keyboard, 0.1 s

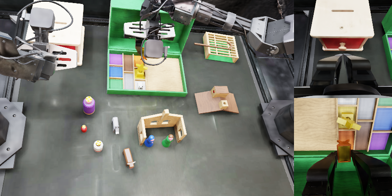R 115 629 528, 2 100 0, -99 2 -10, 23. L -153 586 435, -4 71 70, 100 -1 7, 0. Camera 700, 17 86 48, 98 -19 0

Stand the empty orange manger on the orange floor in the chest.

R> f2 x12
